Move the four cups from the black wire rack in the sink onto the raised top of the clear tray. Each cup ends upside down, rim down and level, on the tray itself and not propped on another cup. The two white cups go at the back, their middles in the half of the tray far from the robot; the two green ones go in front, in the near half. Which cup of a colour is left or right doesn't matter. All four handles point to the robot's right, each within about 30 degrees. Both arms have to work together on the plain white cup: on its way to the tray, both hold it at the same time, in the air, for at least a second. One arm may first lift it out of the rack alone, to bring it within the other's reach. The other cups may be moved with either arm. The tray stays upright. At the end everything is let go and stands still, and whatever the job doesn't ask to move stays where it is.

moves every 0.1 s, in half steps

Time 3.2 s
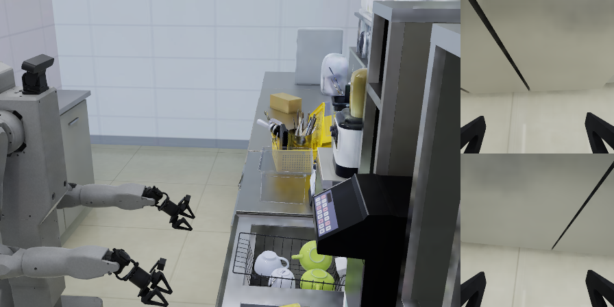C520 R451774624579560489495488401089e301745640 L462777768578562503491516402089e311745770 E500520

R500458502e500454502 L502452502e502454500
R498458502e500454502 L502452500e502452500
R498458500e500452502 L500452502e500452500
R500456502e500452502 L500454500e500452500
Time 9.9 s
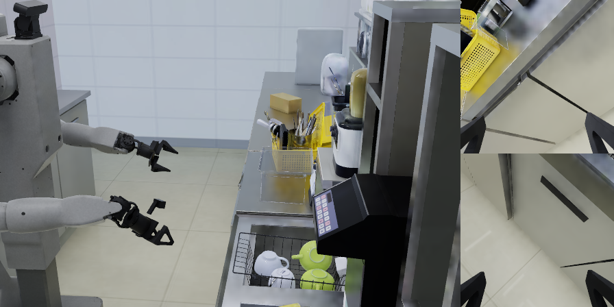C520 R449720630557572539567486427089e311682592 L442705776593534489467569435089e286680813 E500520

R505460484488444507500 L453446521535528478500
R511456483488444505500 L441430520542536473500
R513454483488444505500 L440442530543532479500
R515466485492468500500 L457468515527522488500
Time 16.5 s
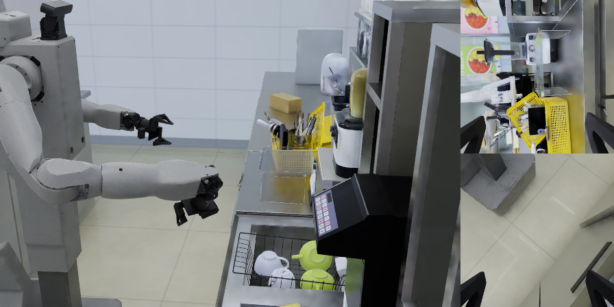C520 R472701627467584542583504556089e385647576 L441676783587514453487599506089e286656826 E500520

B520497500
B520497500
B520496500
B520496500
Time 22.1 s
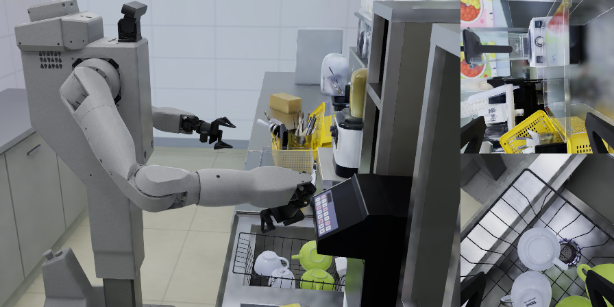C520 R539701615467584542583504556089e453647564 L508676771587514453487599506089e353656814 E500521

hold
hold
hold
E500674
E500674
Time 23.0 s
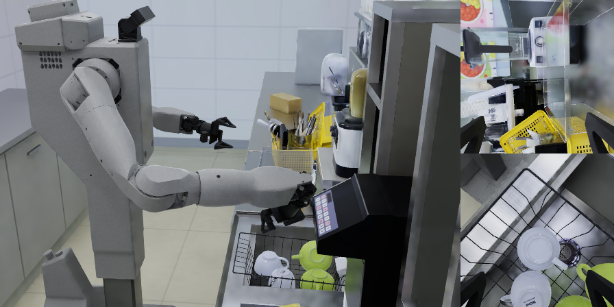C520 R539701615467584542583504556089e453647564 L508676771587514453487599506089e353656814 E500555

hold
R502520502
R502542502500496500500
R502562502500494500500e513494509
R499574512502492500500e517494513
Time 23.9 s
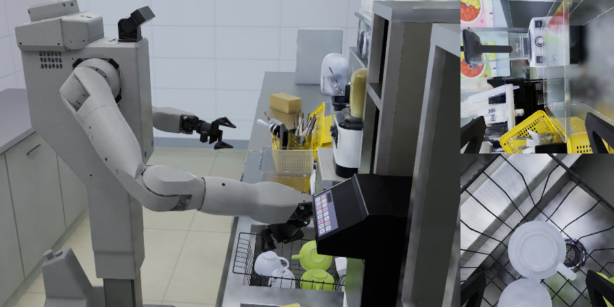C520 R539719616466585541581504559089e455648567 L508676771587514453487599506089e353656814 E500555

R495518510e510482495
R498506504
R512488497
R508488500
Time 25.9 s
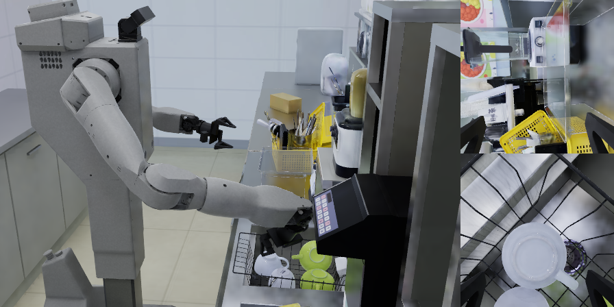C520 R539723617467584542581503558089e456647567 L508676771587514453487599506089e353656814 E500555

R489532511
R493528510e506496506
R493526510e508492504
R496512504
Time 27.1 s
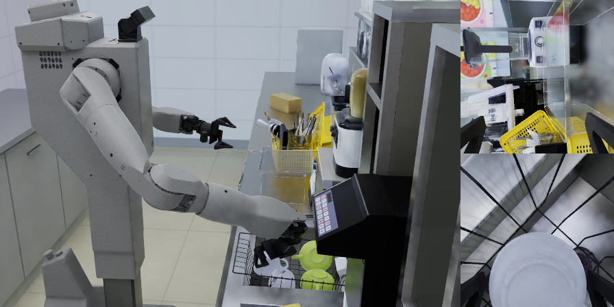C520 R535735620466584541581504559089e457649569 L508676771587514453487599506089e353656814 E500555

R504492500
R504494500
R502496502
R502496502
hold
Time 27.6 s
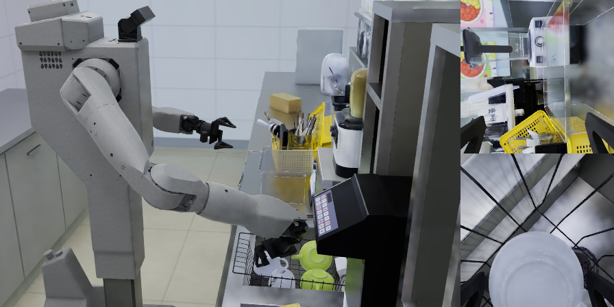C520 R535735620466584541581504559089e457648569 L508676771587514453487599506089e353656814 E500555

hold
hold
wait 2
R498498500502500500460
R500498500502500500460
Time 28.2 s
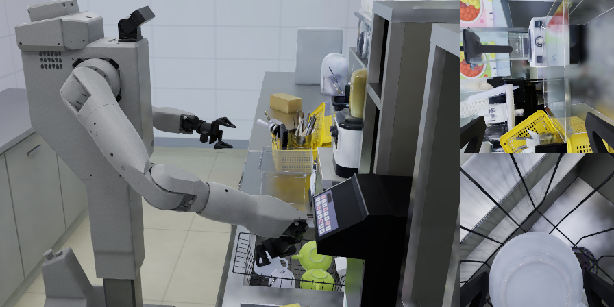C520 R535734620465584541580504559084e457648570 L508676771587514453487599506089e353656814 E500555

R500498500500500500460
R500496500500500500460
R498498500500500500460
R500480500 L507496482500506498500
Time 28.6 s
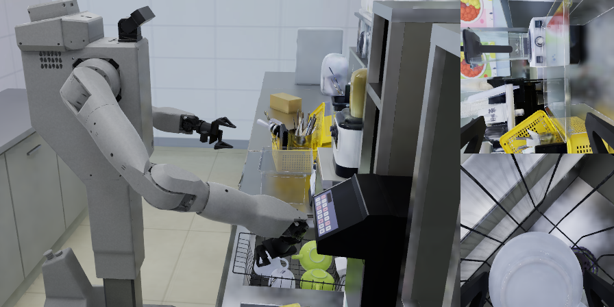C520 R535734620465584541580504559084e457648569 L508676770587514453487599506089e354656814 E500555

R500460500 L512496463500510498500
R502434502 L519492441500514496500e533530490
R508416498 L526486434498514494500e541536486
R512408493 L528484430496514494500
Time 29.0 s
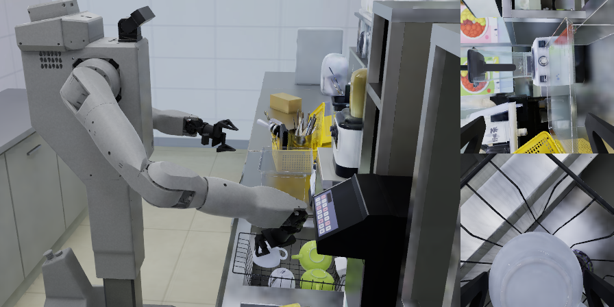C520 R535724622465584541580504560084e456645566 L511675758583511445490599506089e360661813 E500555

R512410495 L528486430498514494500
R506414508 L528486432500514494500
R505414518e507452476 L528484432498516494500
R506412564502504498490e517456489 L528486432498516494500
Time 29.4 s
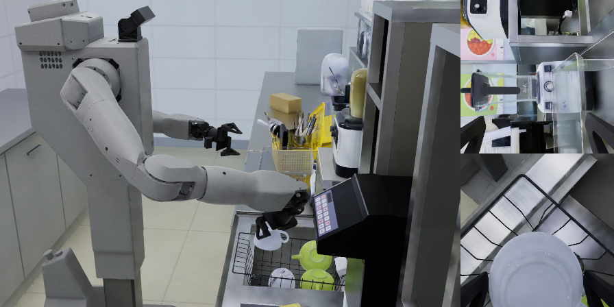C520 R535709625465584541581505559084e457639562 L515675744577508436493600504089e370666812 E500555

R512404597500508494490 L528488432498516494500
R511406628502508494490 L530484432498514494500
R506410642502504496490 L530484434498514494500
R505412644502504496490 L530484432498514494500
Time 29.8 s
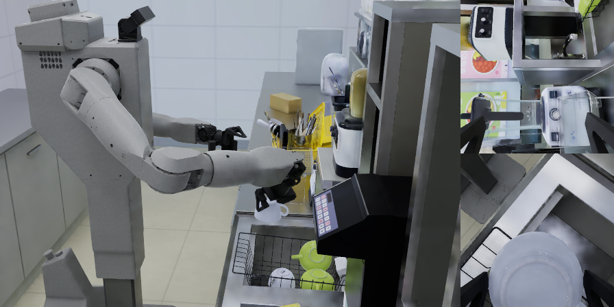C520 R536694647469585542584504554084e463635565 L519674729569505428496600503089e381671810 E500555

R502412642502504494490 L530486432498514494500
R504416630502504494490 L528484434498514494500
R505422622502504496490 L526484438498514494500
R506436608502504496490 L523486451498510496500
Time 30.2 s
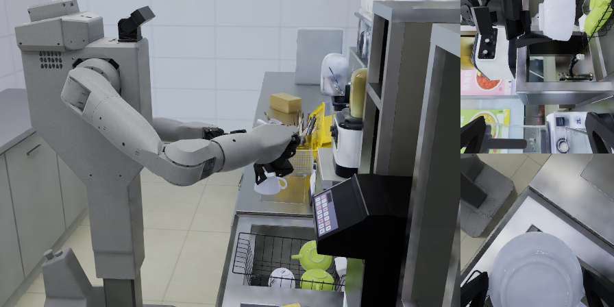C520 R537681670473586543586502550084e471633574 L523673716562502421499600502089e391676806 E500555

R506444600502504496490 L520488459498508496500
R505454584e539476544 L514490471498506496500
R504460574500502498490e534476540 L513494477
R506462560 L509494485500502500500
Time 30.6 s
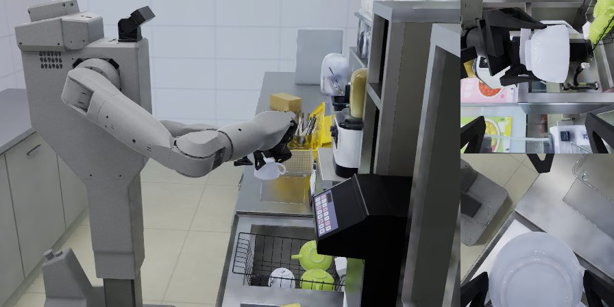C520 R537674686475587543587501549084e478631582 L525672710559500419501600501089e396679803 E500555

R507468550500502498490 L505494490
R506478536 L504496496
R506482528500502498490
R503486520
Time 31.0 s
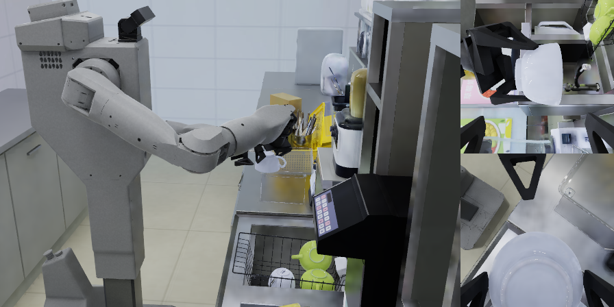C520 R538671693476587544588500548084e481630586 L526672709558501419501600501089e397680803 E500555

R503488512
R502490506
R504490502
R504492502
R502492502
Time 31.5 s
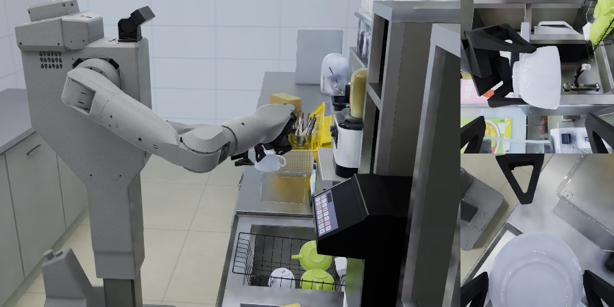C520 R538671693476587544588500548084e481630587 L526672709558501419501600501089e397680802 E500555

R502492502
R502492502
R502492502
R502494500
R500496500
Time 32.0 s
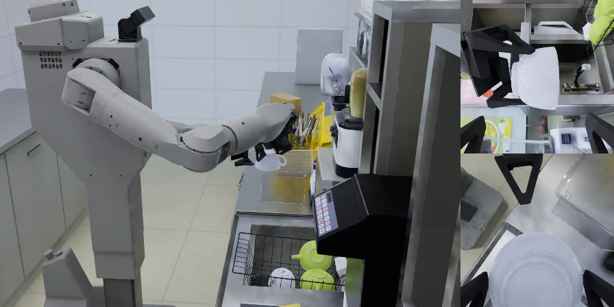C520 R538670694477587544588500547084e481630587 L526672709558501419501600501089e397680802 E500555

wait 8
L513496483
L528496464
L535492456
L536486462
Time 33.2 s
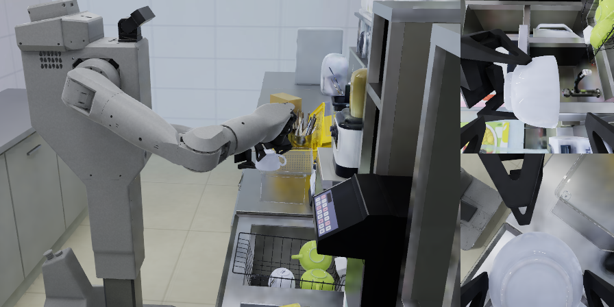C520 R538670694477587544588500548084e481630587 L530672703558501418500600501089e402683798 E500555

L523488481
L519492483
L517496481
L519500479
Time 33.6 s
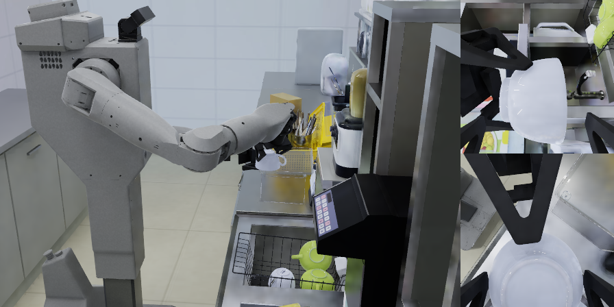C520 R538670694477587544588500548084e481630587 L533672699558501418500600501089e406685794 E500555

L511492487
L512492491
L510498491
L511498489
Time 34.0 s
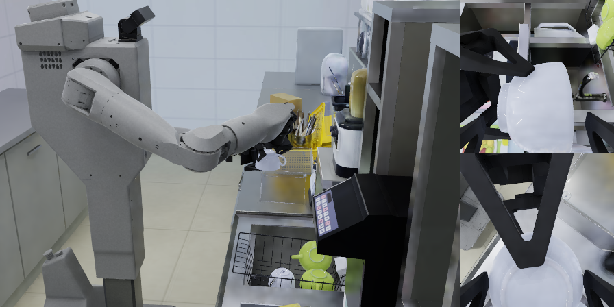C520 R538670694477587544588500547084e481630587 L535672696558500418500600501089e408686792 E500555

L511496487
L511496489
L512496491
L506496496500500498495
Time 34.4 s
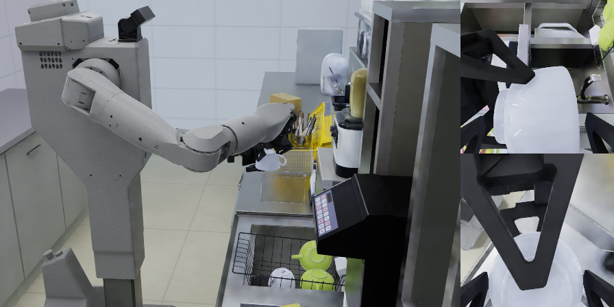C520 R538670694477587544588500547084e481630587 L537672694558500418500600501088e410687790 E500555

L504496498500500498495
L502498502500500498492
L500496500502500500492
L500496500502500500492
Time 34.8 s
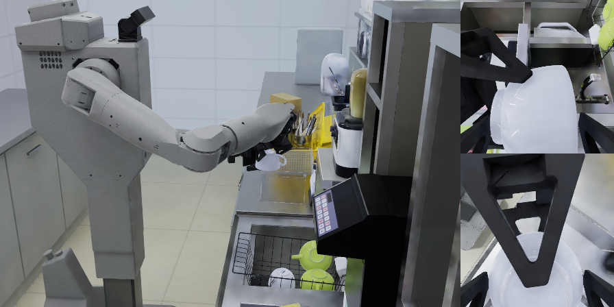C520 R538670694477587544588500547084e481630587 L537672694558500418500600501076e410687789 E500555

L500494500500500498492
L500496502500500498492
L500498500500500500492
L500498500500500500492
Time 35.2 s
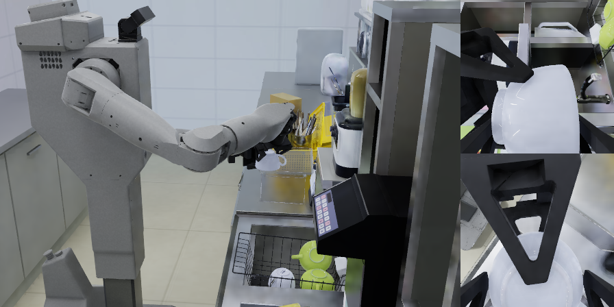C520 R538670694477587544588500547084e481630587 L537672694558500418501600500064e410687789 E500555

L500498500500500500492
L500498500500500500492
R502496500 L500500500500500502492
R500496500 L500500500500500502495
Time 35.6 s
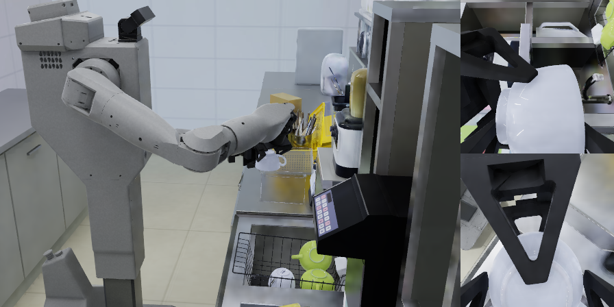C520 R538671694477587544588500547084e481630587 L537671694558499418501600500059e410687789 E500555

R500496500 L500500500502500500495
R502496500 L500498500502500500506
R500496500
R500496500
R500496500
R500496500
hold
R500496500
R500496502
hold
R500496500
R500496500
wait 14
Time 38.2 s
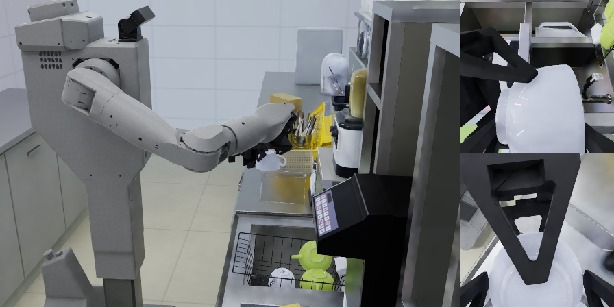C520 R538671694477587544588500547084e481630587 L537671694558500419501600501059e411687789 E500555

hold
hold
hold
hold
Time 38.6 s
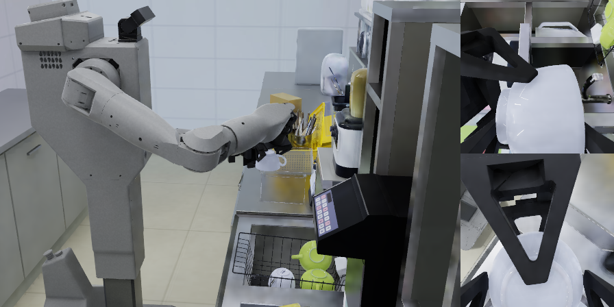C520 R538671694477587544588500547084e481630587 L537671694558500419501600501059e411687789 E500555

hold
hold
hold
hold
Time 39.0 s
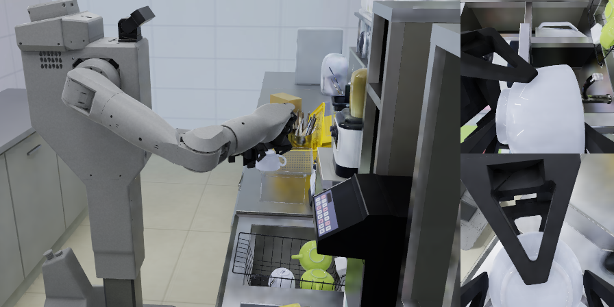C520 R538671694477587544588500547084e481630587 L537671694558500419501600501059e411687789 E500555

hold
hold
L498498502500500500531
L498498502500500500531
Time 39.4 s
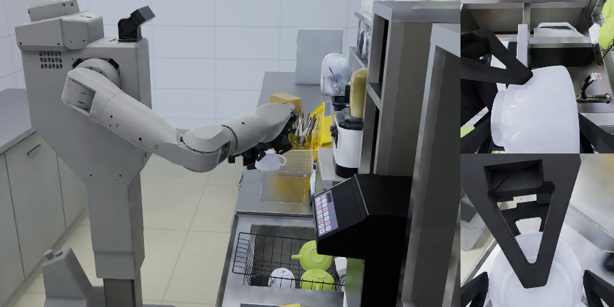C520 R538670694477587544588500547084e481630587 L537672694558501418501600502078e410687789 E500555

L500492504496500500521
L500490504
L487492521
L476492537
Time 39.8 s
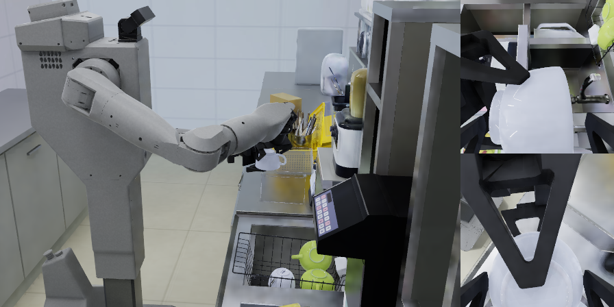C520 R538670694477587544588500547084e482629587 L536672695557501418501600501089e409686791 E500555

L450496573
L437498588
Re502486494 L448504567
Re502484494 L452510563502498504500
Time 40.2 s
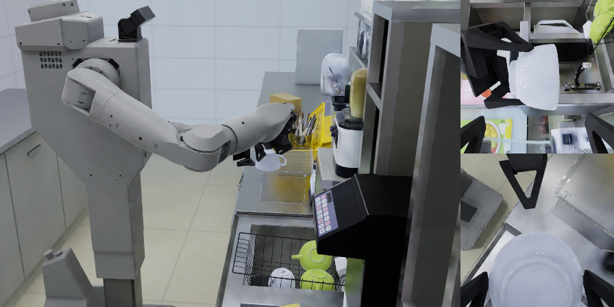C520 R538671694477587544588500547084e482629587 L527672710558501419501600502089e397680802 E500555

R502490500 L465500546
R504490500 L462490564498496500500
R502496498 L467500554
R509500515500510500490 L468502566500490504500
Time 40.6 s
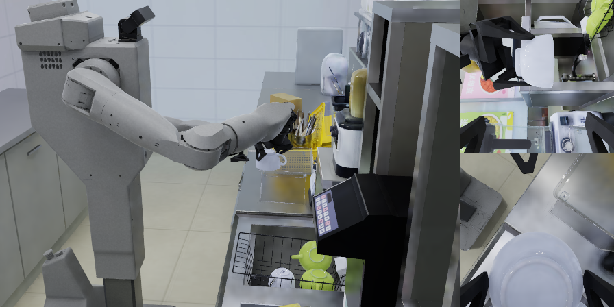C520 R539670694478587544589499546084e482628587 L521672721560501420501600502089e388674809 E500555

R509500517500510500490 L476506564502486506500
R516498529500514500490 L474504576502482506500e442452538
R508498526502508500490 L476504568500486504500e448454533
R525500557502524500490 L475504578502484506500
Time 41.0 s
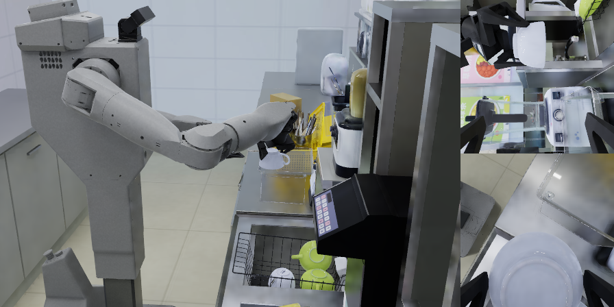C520 R543670698483587546593499537084e483629590 L517673735568505427498600505089e379667815 E500555

R519502545500520502490 L482506565502484506500
R530504568500530500490 L478504573502482506500
R511502549500518502490 L479506555500486506500
R530502568502530500490 L480506573500482506500
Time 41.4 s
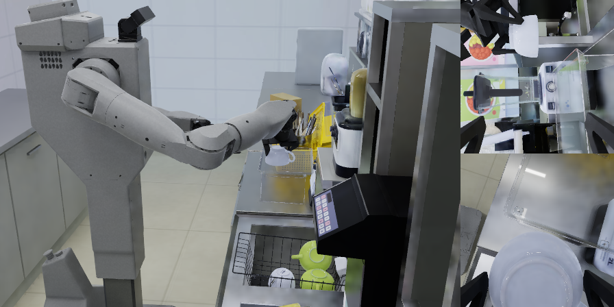C520 R548670707492587549598499519084e485632598 L514674749576509435494600507089e369661817 E500555

R537506586500540502490 L477508584500480506500
R558504605500552498490 L479502589502478504500
R543506618502548502490 L477510574502482506500
R536504622504546504490 L479506553500486504500
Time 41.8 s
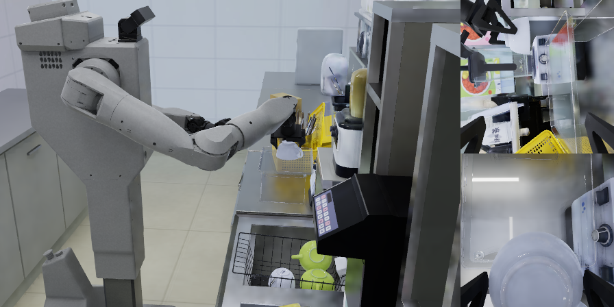C520 R561670724510586550599497484084e488636613 L511675764583513446490599509089e360657816 E500555

R539510616502548504490 L485500549498488504500e460512464
R559502607498558502490e559362583 L490496539498490502500e467522458
R603482610496576494490e555364619 L492496529498490500500
R605480620494580494490e543388650 L495496518498494500500
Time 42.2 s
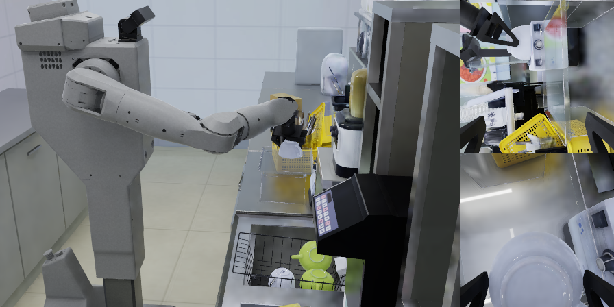C520 R566673737518585549594500465084e493628623 L509676771586514451488599508089e354660810 E500555

R590492633494580498490e525420679 L499492514e490516475
R576500632494574500490e509446688 L500490508e492524466
R565502622494566500490e497462687 L500494504
R548510599494550500490e489472655 L502492502
